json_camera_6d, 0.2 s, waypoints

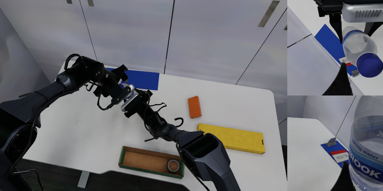R -59 -6 910, -52 -58 63, 71 -70 -6, 55. L -97 -39 795, 25 16 96, -74 67 8, 60. Camera 958, 0 -52 -85
{"right": {"position": [-0.059, -0.006, 0.910], "rotation": [-0.474, -0.418, -0.775, 0.710, -0.703, -0.055], "gripper": 0.055}, "left": {"position": [-0.097, -0.039, 0.795], "rotation": [0.630, 0.722, -0.285, -0.736, 0.673, 0.078], "gripper": 0.060}}

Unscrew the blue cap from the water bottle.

{"right": {"position": [-0.059, -0.007, 0.909], "rotation": [-0.473, -0.427, -0.771, 0.712, -0.701, -0.048], "gripper": 0.044}, "left": {"position": [-0.097, -0.032, 0.805], "rotation": [0.636, 0.716, -0.288, -0.732, 0.678, 0.067], "gripper": 0.037}}
